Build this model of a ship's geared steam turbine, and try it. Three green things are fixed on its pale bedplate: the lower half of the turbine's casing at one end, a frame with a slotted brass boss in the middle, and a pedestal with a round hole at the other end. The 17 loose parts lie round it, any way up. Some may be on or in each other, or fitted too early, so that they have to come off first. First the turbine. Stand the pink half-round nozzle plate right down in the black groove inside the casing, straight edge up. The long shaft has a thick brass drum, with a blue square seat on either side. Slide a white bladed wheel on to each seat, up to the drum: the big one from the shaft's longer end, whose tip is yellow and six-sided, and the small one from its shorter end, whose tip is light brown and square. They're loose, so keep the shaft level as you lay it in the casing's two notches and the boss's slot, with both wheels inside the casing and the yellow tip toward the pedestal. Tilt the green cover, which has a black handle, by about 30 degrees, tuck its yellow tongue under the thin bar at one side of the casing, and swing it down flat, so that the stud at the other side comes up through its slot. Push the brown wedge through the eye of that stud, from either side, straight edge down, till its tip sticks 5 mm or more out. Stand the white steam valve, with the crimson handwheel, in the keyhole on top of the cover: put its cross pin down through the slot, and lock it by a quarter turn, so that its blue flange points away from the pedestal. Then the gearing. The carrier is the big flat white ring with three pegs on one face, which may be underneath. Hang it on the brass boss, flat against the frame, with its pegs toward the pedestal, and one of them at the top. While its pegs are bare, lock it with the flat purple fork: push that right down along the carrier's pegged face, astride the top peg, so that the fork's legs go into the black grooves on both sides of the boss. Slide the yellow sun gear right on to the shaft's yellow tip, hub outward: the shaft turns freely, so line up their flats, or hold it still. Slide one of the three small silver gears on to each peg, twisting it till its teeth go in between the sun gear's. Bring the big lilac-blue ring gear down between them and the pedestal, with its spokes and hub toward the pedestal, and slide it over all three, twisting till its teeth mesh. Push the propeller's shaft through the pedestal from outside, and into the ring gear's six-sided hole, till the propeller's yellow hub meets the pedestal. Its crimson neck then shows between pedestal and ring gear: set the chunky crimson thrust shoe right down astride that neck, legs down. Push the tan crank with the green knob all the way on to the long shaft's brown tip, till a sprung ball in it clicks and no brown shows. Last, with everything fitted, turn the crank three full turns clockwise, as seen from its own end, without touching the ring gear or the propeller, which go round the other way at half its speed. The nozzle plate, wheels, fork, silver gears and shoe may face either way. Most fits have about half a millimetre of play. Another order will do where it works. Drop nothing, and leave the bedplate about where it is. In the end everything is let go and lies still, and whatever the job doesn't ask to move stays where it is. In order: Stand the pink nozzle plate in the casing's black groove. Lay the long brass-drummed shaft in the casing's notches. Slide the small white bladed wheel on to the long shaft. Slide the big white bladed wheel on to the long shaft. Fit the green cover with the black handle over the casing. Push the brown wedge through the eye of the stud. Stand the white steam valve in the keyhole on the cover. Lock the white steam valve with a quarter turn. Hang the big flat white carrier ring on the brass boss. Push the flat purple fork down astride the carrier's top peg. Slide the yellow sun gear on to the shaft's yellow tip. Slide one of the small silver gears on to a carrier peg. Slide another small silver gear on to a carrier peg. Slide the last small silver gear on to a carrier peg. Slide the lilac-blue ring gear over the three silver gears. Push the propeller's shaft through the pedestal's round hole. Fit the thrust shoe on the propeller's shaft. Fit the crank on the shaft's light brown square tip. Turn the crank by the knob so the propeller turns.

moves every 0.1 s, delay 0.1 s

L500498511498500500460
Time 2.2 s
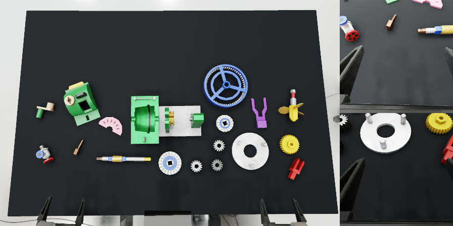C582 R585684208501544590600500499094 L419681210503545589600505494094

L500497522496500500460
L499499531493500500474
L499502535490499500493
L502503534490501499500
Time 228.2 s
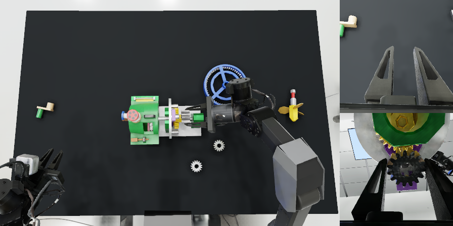C582 R512679273407536496500491400042 L416667247513561578599500484021

R498495500
R498495500
R498496500
R499497500
R500498499
R500498500
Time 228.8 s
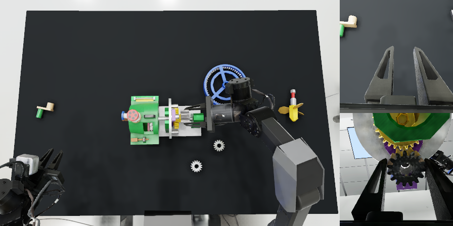C582 R511678273407536496501492400042 L416667247513561578599500484021

hold
hold
hold
R499500499501500501490
R499499499
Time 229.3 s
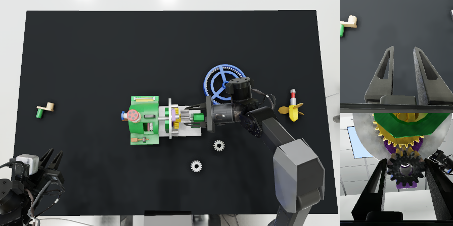C582 R511677274406535497501492400042 L416667247513561578599500484021

R498499499
R497500500
R497501500
R498502500
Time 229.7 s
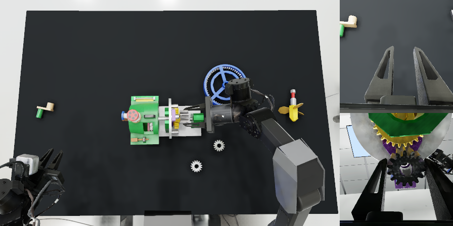C582 R511677273406535497501492400042 L416667247513561578599500484021

R499502500504500500490
R499501499507500500490
R500500500501501500490
R501499502495501499490
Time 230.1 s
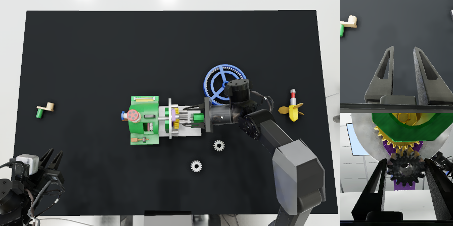C582 R510677273406535498501496400042 L416667247513561578599500484021

R501500503493500499490
R500502503493500500490
R498503501499500501490
R496501499506500501490
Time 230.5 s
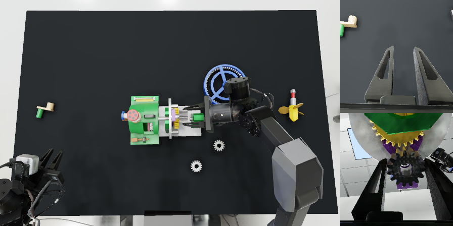C582 R510677273406535495501488401042 L416667247513561578599500484021

R494500499505500500490
R492500499
R492501500
R491501500
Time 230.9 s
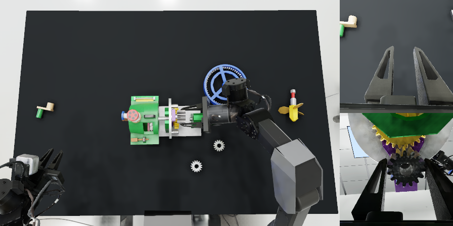C582 R508677273406535497500493400042 L416667247513561578599500484021

R493501500
R495501500
R496501501
R495501501
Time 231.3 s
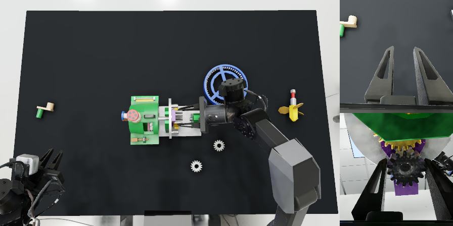C582 R506677273406535497501493400042 L416667247513561578599500484021

R496501501
R498501500
hold
hold
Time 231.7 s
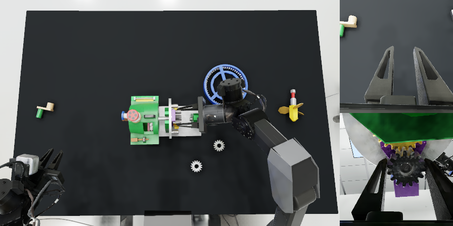C582 R505677273406535497501493400042 L416667247513561578599500484021

R500501500500500500522
R500502499500501499522
R500502499500501499519
R501503499
R508503501
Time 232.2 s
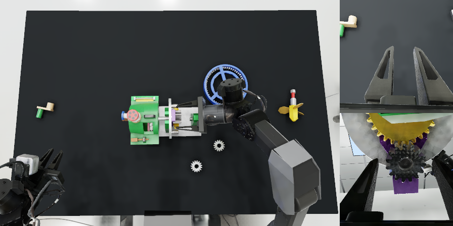C582 R505676273406534497501494400062 L416667247513561578599500484021

R514501502
R522496501500500499500
R529492502
R519496498508499499500
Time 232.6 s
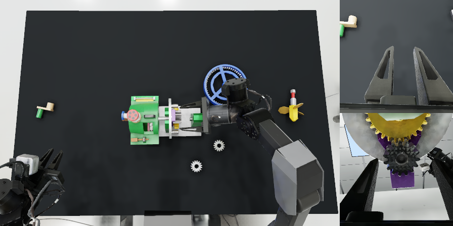C582 R509675272406534496502493400062 L416667247513561578599500484021

R507501494516497499500
R503507493518495499500
R505510495517495499500
R506511497517495499500
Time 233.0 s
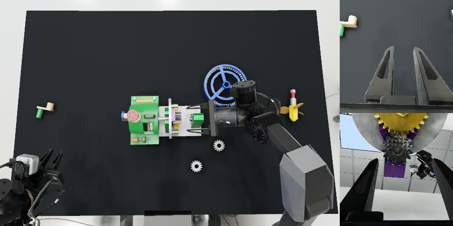C582 R513674271406535498507516402062 L416667247513561578599500484021

R506512497517495499500
R505511496517495500500
R506511496518495500500
R506511496518495499500
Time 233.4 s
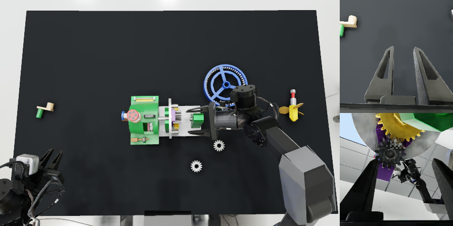C582 R513677269406534499516541410062 L416667247513561578599500484021

R507511497517496499500
R507511496517496499500
R508512495517495499500
R508512495517495499500
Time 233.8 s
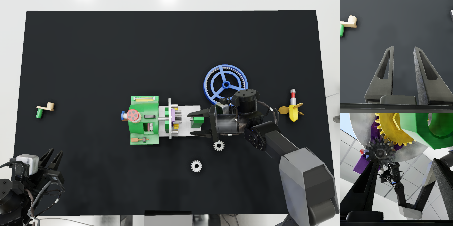C582 R515680267406534501522564426062 L416667247513561578599500484021

R508512496518496498500
R507511495518496498500
R507511494517495499500
R508511494517495499500
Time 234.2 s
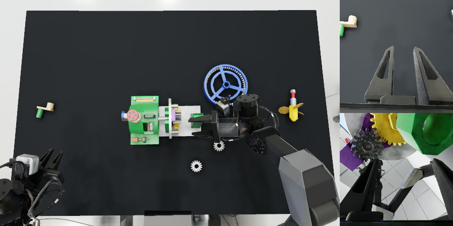C582 R517683265406533502527581448062 L416667247513561578599500484021

R509512494517496498500
R508511494517496498500
R508510493518495498500
R508511493518495498500
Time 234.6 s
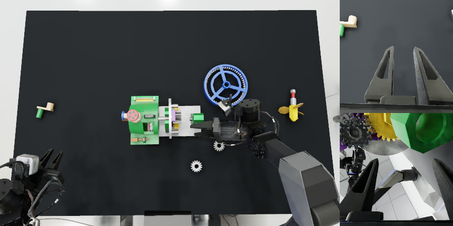C582 R519686263406533504531591474062 L416667247513561578599500484021

R509510492517496498500
R509510492517496498500
R508510491517495498500
R508509491517495498500
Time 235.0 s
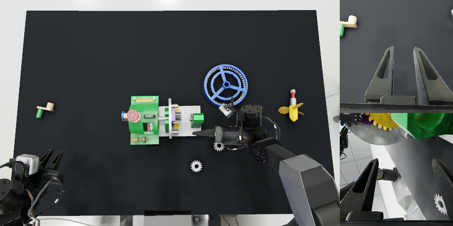C582 R521689259406533506533594502062 L416667247513561578599500484021

R509509491517495498500
R509509491518496498500
R509509490517496498500
R508509489517495498500
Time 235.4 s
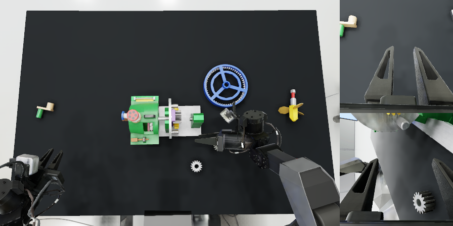C582 R523691256406533507533590529062 L416667247513561578599500484021

R508508490517495498500
R508508489517496497500
R509508489517496497500
R509507488518495497500
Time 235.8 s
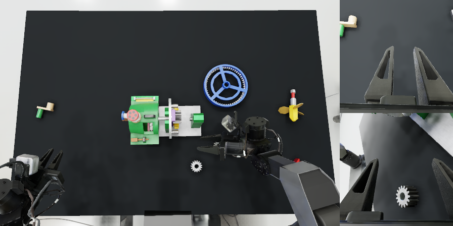C582 R525693252406533508531578554062 L416667247513561578599500484021

R509507488518495497500
R508507487517496498500
R508507487517496498500
R508508487517495497500
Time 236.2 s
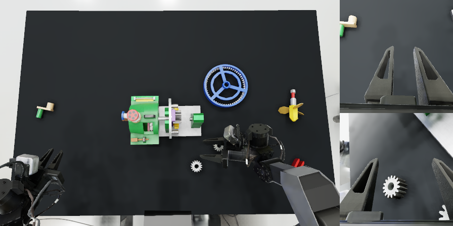C582 R527695248406533509529562573062 L416667247513561578599500484021

R508507487517495497500
R508506486517496497500
R508507485517496497500
R507508484517495497500
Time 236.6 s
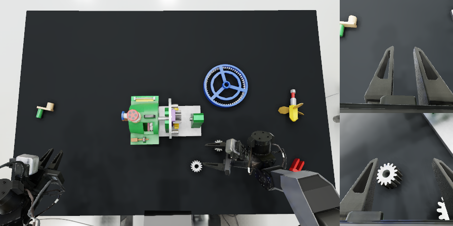C582 R529697242406532511523536591062 L416667247513561578599500484021

R507508483517495497500
R505510483514496497500
R503510484511497497500
R502510486509497497500
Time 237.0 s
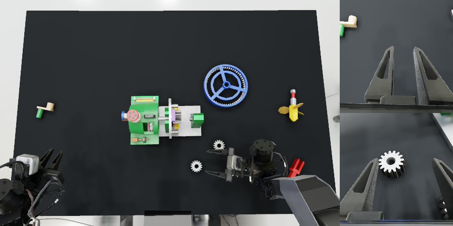C582 R531698236406532512516512598062 L416667247513561578599500484021

R502509490505498498500
R500509493502500498500
R498509494
R497509492501499499500
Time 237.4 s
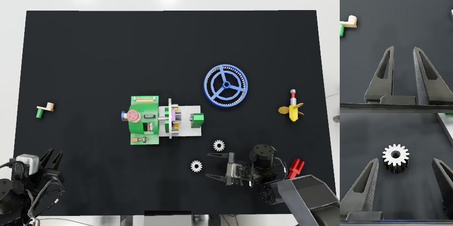C582 R531701233406533513515502599062 L416667247513561578599500484021

R497509493
R497509493500499499500
R498508494
R499506496
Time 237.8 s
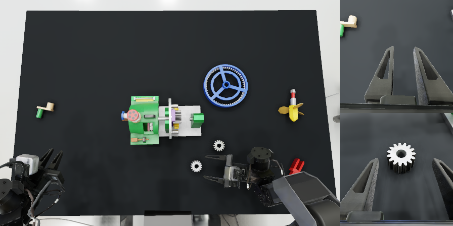C582 R530702231406533512513500599062 L416667247513561578599500484021

R500504498
R501503498
R501503499
R501503499
R501503499
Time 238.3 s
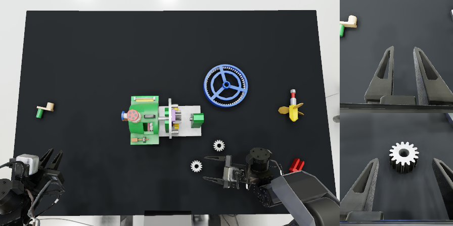C582 R529703231406533512513501599062 L416667247513561578599500484021

R501502499
hold
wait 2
R497501501
R494502501
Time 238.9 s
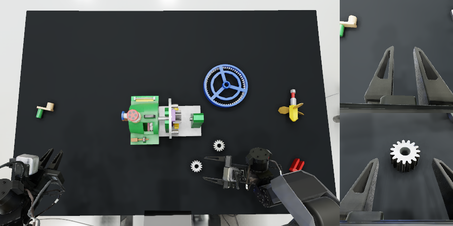C582 R529704231407534512513501599062 L416667247513561578599500484021

R492503500
R495502500
R495502500
R494501502500501500500
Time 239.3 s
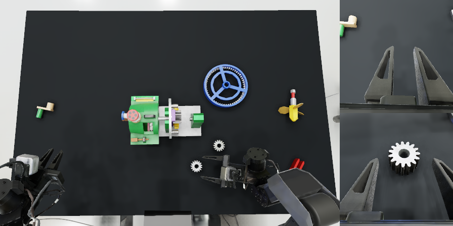C582 R528705231407534512513500599062 L416667247513561578599500484021

R492501502
R494501501
R494502500
R493502501
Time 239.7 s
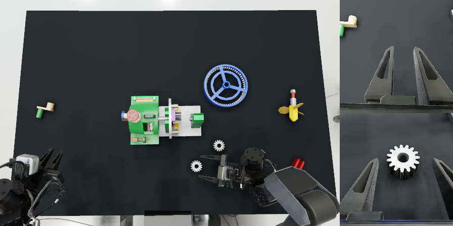C582 R526706232407534513514500599062 L416667247513561578599500484021

R491502500
R494501500
R494501500
R493502502
